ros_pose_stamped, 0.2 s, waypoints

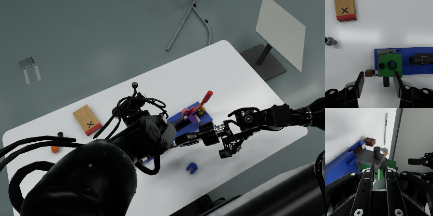R 318 42 119, 26 89 -39, -3 41 91, 17. L 371 135 180, 29 3 -96, 6 -100 -1, 56. Camera 136 167 847, 40 -20 -89, -45 -89 0
right_pose: {position: {x: 0.3176, y: 0.0424, z: 0.1195}, orientation: {x: 0.057, y: 0.831, z: 0.541, w: 0.118}}
right_gripper: {position: 0.0170}
left_pose: {position: {x: 0.3705, y: 0.1348, z: 0.1795}, orientation: {x: -0.989, y: -0.028, z: -0.148, w: 0.010}}
left_gripper: {position: 0.0556}

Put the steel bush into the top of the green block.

right_pose: {position: {x: 0.3217, y: -0.0046, z: 0.1295}, orientation: {x: 0.101, y: 0.818, z: 0.545, w: 0.153}}
right_gripper: {position: 0.0000}
left_pose: {position: {x: 0.3843, y: 0.1839, z: 0.1795}, orientation: {x: -0.991, y: -0.001, z: -0.133, w: 0.007}}
left_gripper: {position: 0.0457}
